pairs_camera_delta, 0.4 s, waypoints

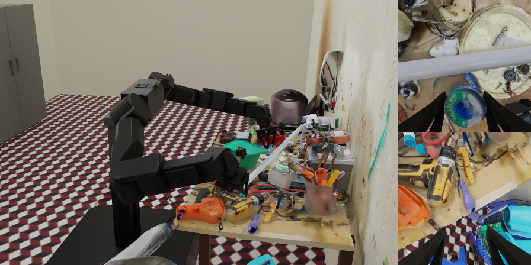R 130 191 1394, 41 70 59, 77 8 -63, 53. L 344 65 2085, 21 98 3, -56 14 -82, 48. Base. Camera 818, 0 -94 -34

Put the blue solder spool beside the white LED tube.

R: position x=+0 y=+0 z=+0 grip=+1 | L: position x=+7 y=-36 z=-17 rotation rx=-0.6 ry=+0.9 rz=-1.6 grip=-43 | base forward=+0 left=+0 turn_left=+0.0
